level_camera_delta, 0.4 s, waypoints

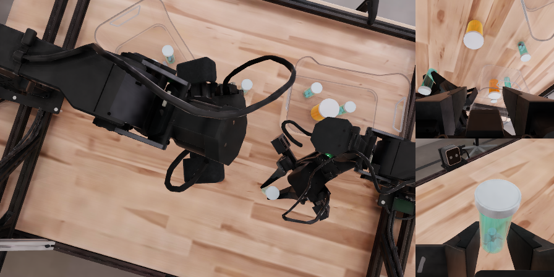R 131 613 -63, -74 51 -45, -52 0 85, 22. L 21 508 61, 46 89 3, -8 0 100, 46. Camera 726, 1 100 7, 100 -1 0

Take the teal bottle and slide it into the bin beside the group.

R439475586500539501478 L502500498500500500501
